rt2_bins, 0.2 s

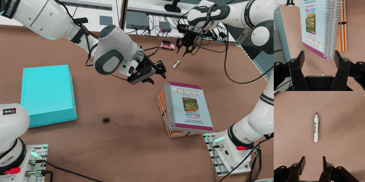R 607 -381 146, -14 12 -98, -66 -76 0, 44. L 256 -95 271, -8 -74 -67, 9 66 -74, 64. Camera -251 201 865, 58 -23 -78, -14 -97 18

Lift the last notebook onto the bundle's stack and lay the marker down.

1 128 128 128 128 128 128 127 128 128 128 128 128 128 71
